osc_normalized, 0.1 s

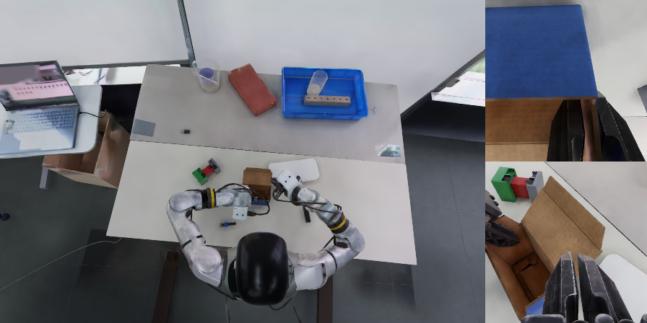R 292 -60 151, 50 63 -59, 78 -62 0, 3. L 268 49 75, 34 -1 -94, 6 100 1, 5. Camera 43 50 1084, 32 0 -95, 3 -100 1

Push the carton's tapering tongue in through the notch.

[-0.037, -0.071, 0.022, -0.019, -0.002, 0.026, 0.64, -0.009, -0.001, 0.010, 0.007, 0.007, -0.007, 0.61]
